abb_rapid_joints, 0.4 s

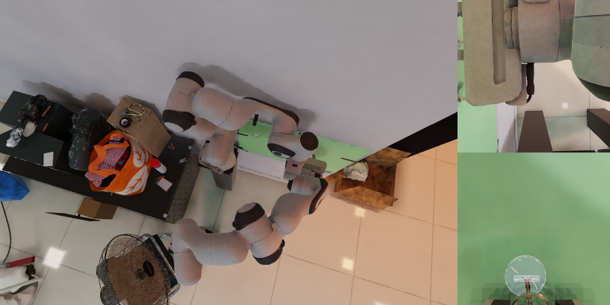R joints 24 47 27 -98 120 128 -115, 438 372 367, 1 100 0, 100 -1 0, 26. L joints 1 -39 -1 -159 0 119 45, 326 250 495, -2 1 -100, 0 -100 -1, 78. Camera 139 -104 1561, -9 28 -96, 96 28 0
T_ROB_R: MoveAbsJ [23.8,47.4,27.2,-98.0,119.7,128.0,-115.3], vmax, fine, tool0;
T_ROB_R: g_MoveTo 26.1;
T_ROB_L: MoveAbsJ [0.6,-38.7,-1.1,-158.6,0.0,119.1,45.0], vmax, fine, tool0;
T_ROB_L: g_MoveTo 78.0;

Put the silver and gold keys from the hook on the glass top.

T_ROB_R: MoveAbsJ [19.8,43.1,27.2,-105.5,118.8,124.7,-115.9], vmax, fine, tool0;
T_ROB_R: g_MoveTo 23.5;
